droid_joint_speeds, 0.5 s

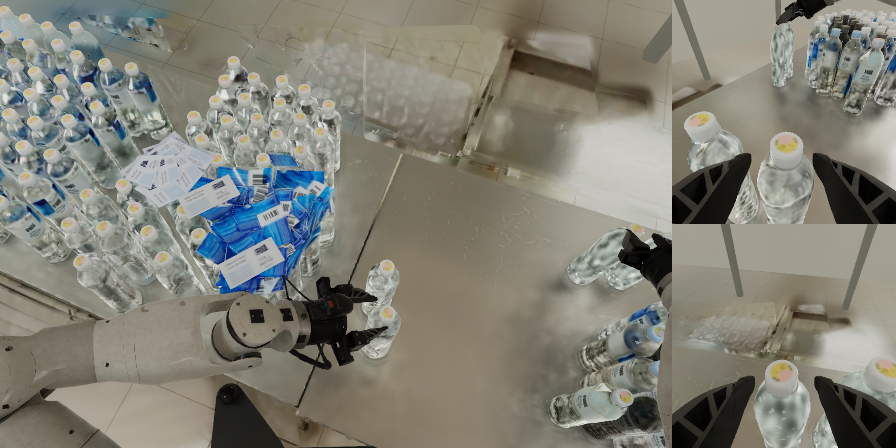R joints -133 -17 151 -89 72 45 9, 452 -619 247, 85 -15 -51, -18 -98 0, 50. L joints 149 40 -154 -134 -104 16 3, 309 -92 247, 21 -84 -50, -97 -24 0, 50. Camera 70 -3 1061, 46 -3 -89, -2 -100 2

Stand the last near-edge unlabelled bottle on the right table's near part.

[-0.02, -0.14, 0.29, -0.17, -0.11, 0.26, 0.09, 0.38, -0.07, -0.12, 0.00, -0.04, -0.01, 0.07, -0.07, 0.38]
